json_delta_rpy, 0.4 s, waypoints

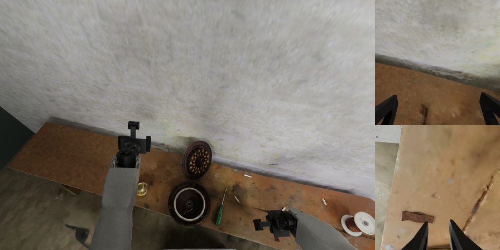R 270 -322 82, 3 2 -100, 100 7 3, 23. L 595 294 333, 78 9 -62, 1 -99 -13, 89. Base. Camera 162 59 1063, 57 0 -82, 0 -100 -1

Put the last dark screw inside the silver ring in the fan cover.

{"right": {"position": {"x": -22.2, "y": -110.3, "z": -6.4}, "rotation": {"roll": 0.5, "pitch": 0.7, "yaw": -24.3}, "grip": 0.27}, "left": {"position": {"x": 0.1, "y": 0.0, "z": 0.2}}, "base": {"forward": -0.1, "left": -0.1, "turn_left": 0.0}}
